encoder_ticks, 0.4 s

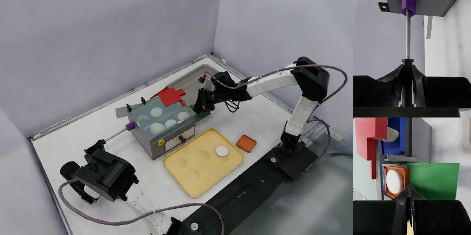R joints 25 92 50 6 -11 46, 364 -76 117, 64 50 -58, -1 -75 -66, 0. L joints 24 125 53 56 83 102, 458 336 108, 52 -86 -3, -8 -1 -100, 18. Camera -154 415 903, 52 -39 -76, -61 -80 0
2338,3100,2612,2122,1926,2574,0,2321,3465,2648,2680,2996,3211,18

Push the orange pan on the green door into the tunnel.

2370,3130,2651,2096,1961,2604,0,2321,3465,2648,2680,2996,3211,0
